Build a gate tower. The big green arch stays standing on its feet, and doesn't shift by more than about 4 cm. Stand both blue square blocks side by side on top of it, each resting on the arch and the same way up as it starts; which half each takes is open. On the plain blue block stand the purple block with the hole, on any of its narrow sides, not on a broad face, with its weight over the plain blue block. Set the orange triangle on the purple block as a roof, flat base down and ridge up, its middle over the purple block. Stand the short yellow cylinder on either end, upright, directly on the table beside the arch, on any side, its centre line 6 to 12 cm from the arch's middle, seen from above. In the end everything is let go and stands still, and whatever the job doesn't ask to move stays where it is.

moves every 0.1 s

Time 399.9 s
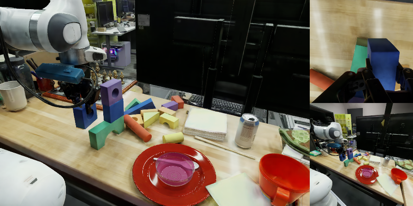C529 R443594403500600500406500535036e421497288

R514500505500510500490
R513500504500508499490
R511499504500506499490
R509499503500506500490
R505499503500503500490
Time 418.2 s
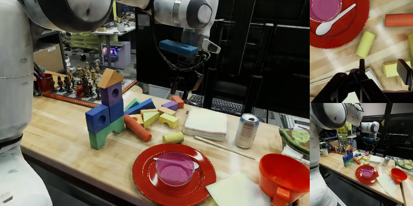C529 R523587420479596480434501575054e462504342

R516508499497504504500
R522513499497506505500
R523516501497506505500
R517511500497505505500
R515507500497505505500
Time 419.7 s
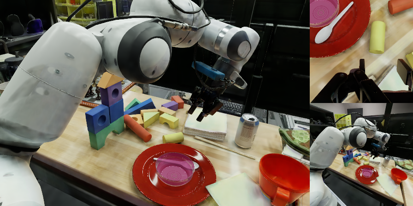C529 R538608417449582475458502591054e485529356

R496509498499505505500
R496506499499504504500
R495505499499504503500
R497503500500502502500
R498503500501502502500
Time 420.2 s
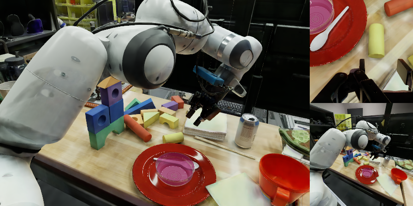C529 R536611416443579476464502593054e487531356

R497503499500503503500
R495505498499503504500
R496505499500503503500
R498501501
hold
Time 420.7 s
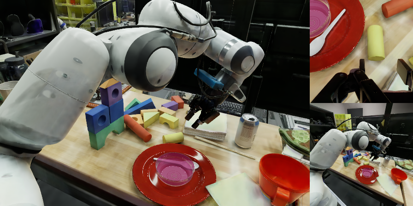C529 R535613416439577478468501595054e488532356

R499498500
hold
hold
hold
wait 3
R496505499
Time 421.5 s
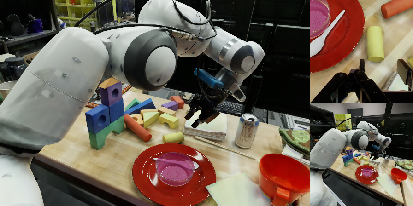C529 R534613415439576479468501595054e487532355

R493509498
R491512497
R491511497
R491510497
R492510497
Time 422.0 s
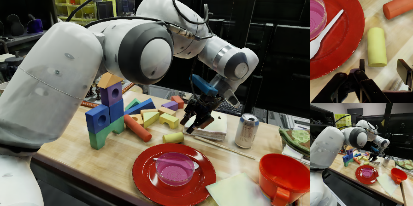C529 R530618414439576479468501595054e485528355

R492510498
R492511497
R492510497
R493508498
R495506499
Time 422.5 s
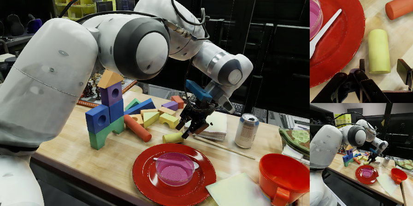C529 R526623413439576479468501595054e484526354

R496505499
R496506498
R496505498
R496505499
R497503500500499500460
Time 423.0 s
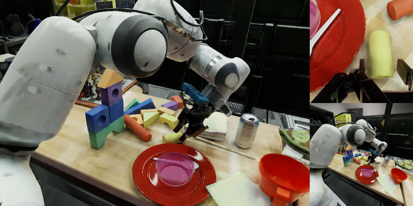C529 R524626412439576479468501595052e483525354

R498502500500499500460
R500500500500500500460
R501500499500500500460
R501500499500500500469
R500500500499500500472
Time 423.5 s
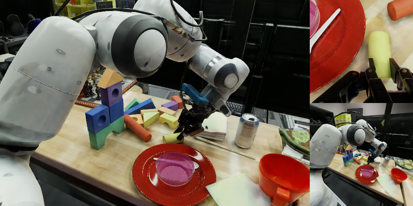C529 R524626412439576479467500595027e483525354

R500500500499500500472
R500500500500500500472
hold
hold
hold
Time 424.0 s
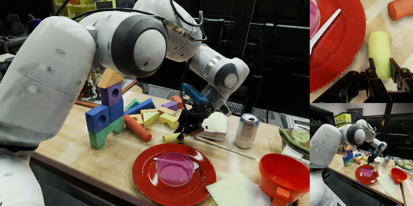C529 R524626412439576478467501595027e482524354

hold
R500491500500498499490
R501481500500496498490
R500474499502491494490
R499476498504486491490
R496480497504485490490
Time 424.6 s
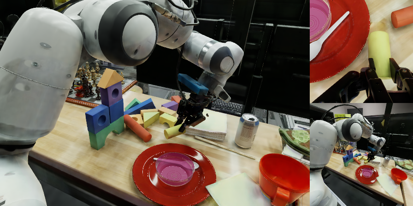C529 R524616412450583473453500588027e477518352

R495482497504485490490
R496482496506485491490
R494481495506485491490
R491482494506485492490
R490483495507485492490
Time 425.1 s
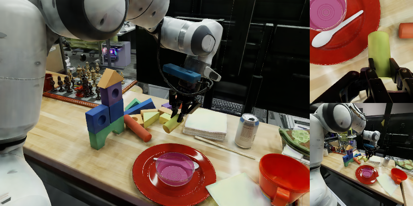C529 R521606412470591472432501574027e465507345

R489485495508485492490
R488486494508485492490
R485487493508485493490
R484489493508485494490
R483491493509485494490
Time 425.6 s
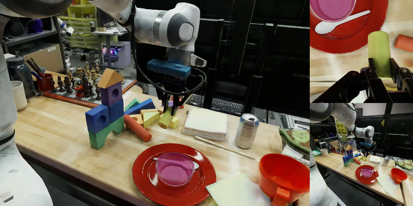C529 R513598410490598482413500549027e450497330

R482492493509485495490
R481494493510485495490
R481494493510486496490
R480496493510486497490
R479496493510485497490
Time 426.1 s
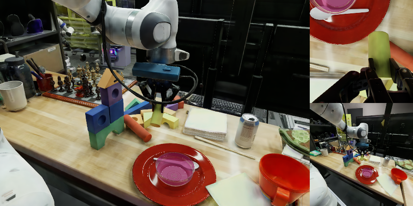C529 R503594407500600498403501523027e437493314

R480497494511485498490
R479498493511485499490
R479499493511485499490
R479500494511485499490
R478501494511485500490
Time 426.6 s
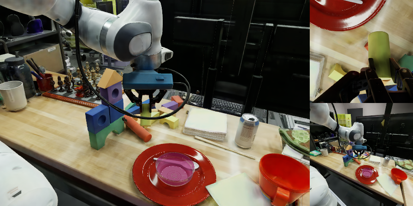C529 R493593404500598518400501495027e428494299

R479502494511485501490
R480505494511485502490
R480507494510485503490
R482508495510485503490
R484508497511486503490
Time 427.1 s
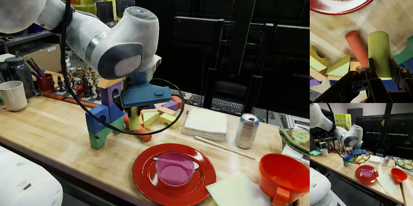C529 R483595401489593534405501468027e428497286

R487510497511486504490
R488511497510485505490
R491511498510484505490
R492512499510485506490
R494513499509485506490
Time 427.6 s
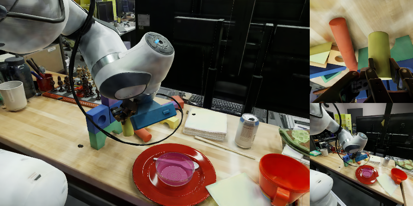C529 R477601399470584544418501443027e437498282

R495513500508485506490
R496512500508485507490
R496512500508484508490
R498512500507486508490
R499510502505489507490
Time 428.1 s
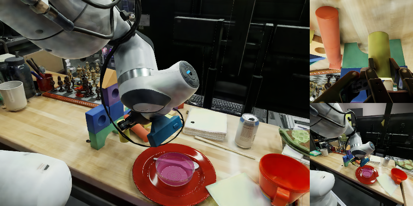C529 R475607399448573544436500423027e448496291

R499508501504491505490
R500504501502494503490
R500503500502495503490
R499505500503493504490
R499508500503492505490
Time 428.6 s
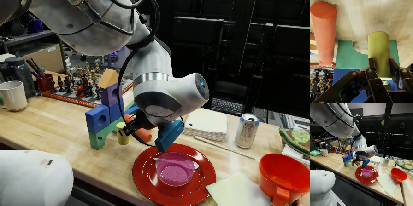C529 R475610398438567540446500416027e452495301

R500507501502492504490
R500503502502496503490
hold
hold
R498499499
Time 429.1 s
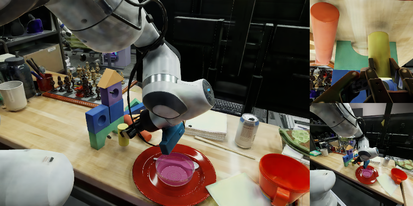C529 R475612399434564539450500413027e452495310

R498500499
hold
hold
hold
R500505500
R500509500
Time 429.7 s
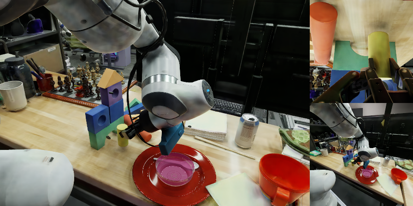C529 R475612399433564538450500413027e452495310

R500510500
R500508502
R500507502
R501508501
R500506501
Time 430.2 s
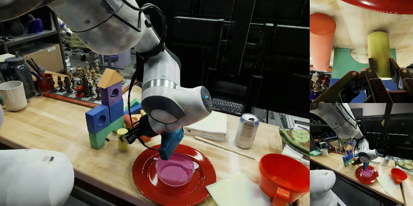C529 R475617399434564538450500413027e452495315

R500504501
R500502501
R500503501
R500502501
R500501501500500500532
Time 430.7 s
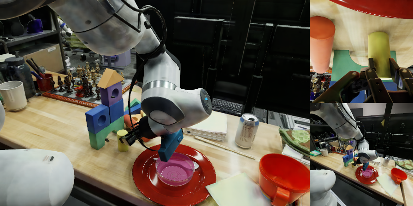C529 R475618399433564538450500413027e452495317

R501500501500500500532
R501500501500500500532
R500500501500500500524
R500500501500500500514
R500500501500500500505
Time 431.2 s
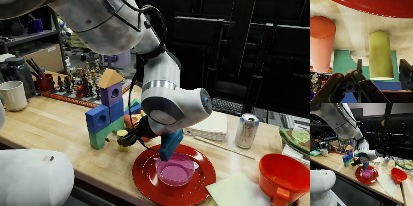C529 R475618399434564538450500413060e452495315

hold
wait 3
R507492497497507496500
R514485493495513493500
R513474491495516491500
R510474490495516492500
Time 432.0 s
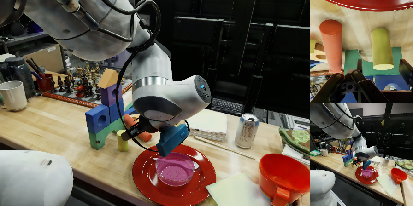C529 R480611397447572545435500424060e450496296

R508477496492516491500
R506477498492516492500
R507475497492516493500
R507473496492516493500
R507473496491516493500
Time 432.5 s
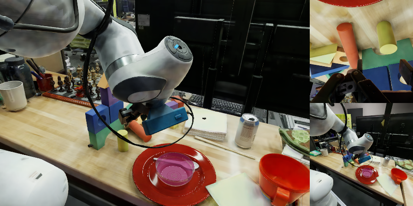C529 R484599396468583547417500444060e439499280

R507474497491516494500
R508475496491516495500
R508474496490516495500
R508472496489516495500
R508472496490516496500
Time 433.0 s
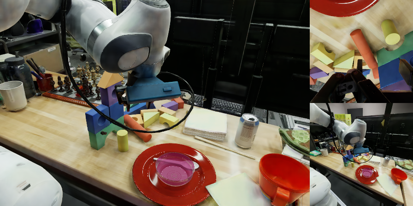C529 R488585395489592538404500471060e425500278

R508472496490516497500
R508473495490516498500
R508473496489516498500
R509473497489516499500
R506484499493509499500
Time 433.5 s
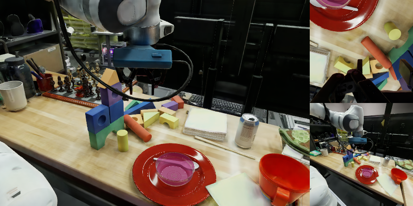C529 R491572394500597522400500500060e419499284

R503495499498502499500
R502502498
R501500499
R501498499
hold
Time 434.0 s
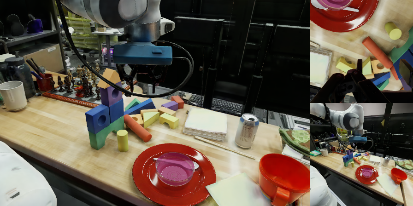C529 R492570394501598521400500502060e419498285

hold
hold
hold
hold
hold
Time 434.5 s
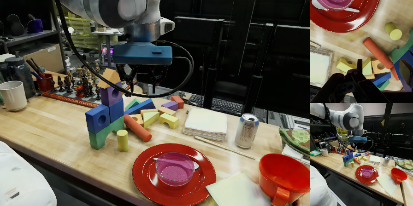C529 R492570394501598521400501502060e419499285

hold
hold
hold
hold
hold
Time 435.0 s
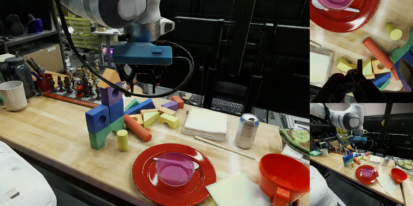C529 R492570394501598521400501502060e418499285

hold
hold
hold
hold
hold
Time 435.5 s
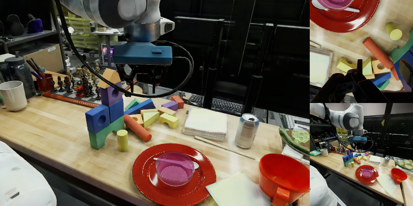C529 R492570394501598521400501502060e418499285

done
